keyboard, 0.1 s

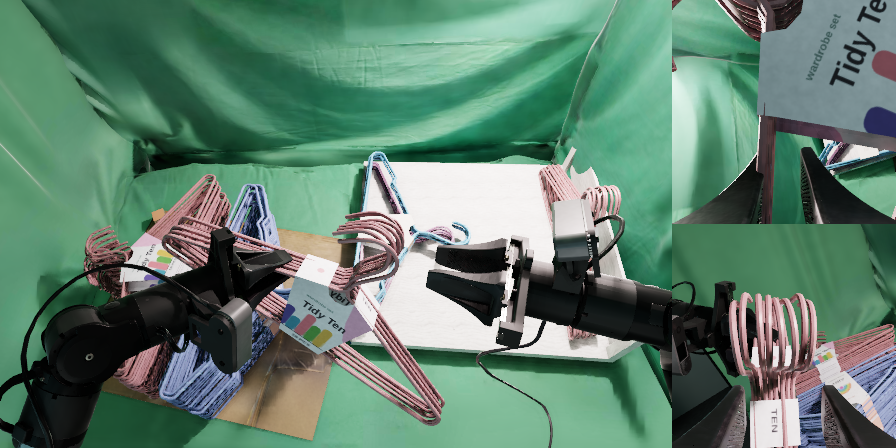R 82 420 210, -94 9 33, 34 44 83, 39. L -104 465 242, 77 38 51, -19 90 -39, 15. Camera 910, -7 84 54, 100 8 0

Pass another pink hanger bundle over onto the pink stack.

R> d5 r1 k1 e2 l1 x7 L> a12 f3 w5 k2 q3 l1 x15
